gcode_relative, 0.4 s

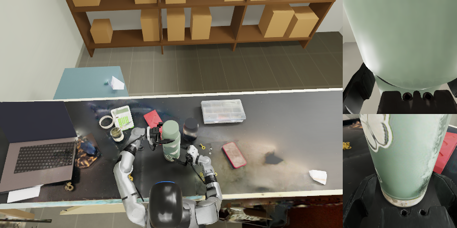R 350 -39 66, 44 89 -14, 90 -44 -1, 79. L 362 -16 282, 1 -100 2, 100 0 -3, 84. Camera -128 -16 1148, 57 0 -82, -3 -100 -2

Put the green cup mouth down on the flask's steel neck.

T1 G91 G1 X-2.1 Y2.3 Z0.2 A0.1 B0.1 C0.7 S76.2
T2 G91 G1 X-0.4 Y0.1 Z32.8 A0.1 B0.0 C0.2 S84.0
